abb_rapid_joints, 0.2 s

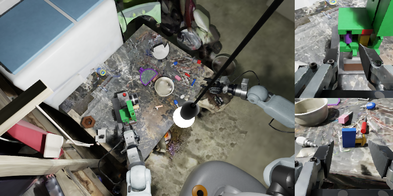R joints -123 34 84 105 73 -13 -19, 435 -552 63, 92 11 -38, 6 -99 -13, 49. L joints 124 66 -83 -92 -118 3 -13, 672 -79 149, 66 -56 -50, -66 -75 -4, 27. Camera 483 17 1099, 17 -28 -94, -85 -53 0
T_ROB_R: MoveAbsJ [-123.3,33.8,84.1,104.7,72.8,-12.9,-18.7], vmax, fine, tool0;
T_ROB_R: g_MoveTo 48.8;
T_ROB_L: MoveAbsJ [124.2,65.7,-83.0,-91.6,-118.3,3.4,-13.2], vmax, fine, tool0;
T_ROB_L: g_MoveTo 27.2;

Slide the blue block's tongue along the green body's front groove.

T_ROB_R: MoveAbsJ [-121.2,30.2,80.0,102.6,73.4,-10.4,-16.9], vmax, fine, tool0;
T_ROB_R: g_MoveTo 49.3;
T_ROB_L: g_MoveTo 27.7;
